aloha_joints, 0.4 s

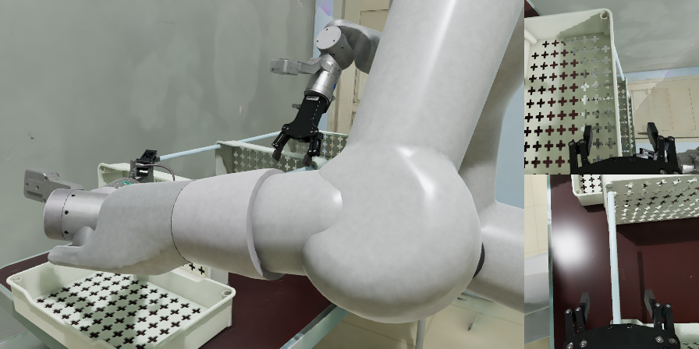R joints 9 52 -23 -129 8 56 60, 305 -96 219, 14 56 -81, 97 -25 0, 70. L joints -11 34 16 -76 -100 57 -20, 470 140 204, 44 -89 -13, -3 -16 99, 70. Camera -20 687 411, 43 -86 -26, -89 -45 0
[-0.199, 0.594, 0.282, -1.321, -1.742, 0.995, -0.355, 0.99, 0.164, 0.906, -0.396, -2.244, 0.133, 0.980, 1.053, 0.99]

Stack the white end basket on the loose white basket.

[-0.240, 0.557, 0.314, -1.287, -1.739, 0.975, -0.341, 1.00, 0.164, 0.906, -0.396, -2.244, 0.133, 0.980, 1.053, 1.00]
